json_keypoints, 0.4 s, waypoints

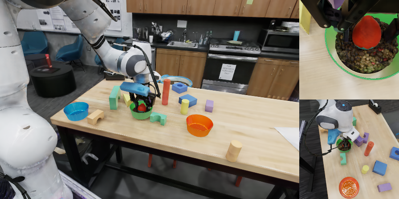R 499 -74 29, 0 0 -100, 0 -100 0, 62. Camera -124 -427 505, 77 39 -50, 45 -89 2
{"arm": {"points": [499.0, -74.0, 149.3, 499.2, -33.1, 29.3, 499.0, -114.9, 29.3]}}

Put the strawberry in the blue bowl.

{"arm": {"points": [497.7, -73.0, 152.6, 498.3, -31.9, 32.7, 497.9, -113.5, 32.5]}}
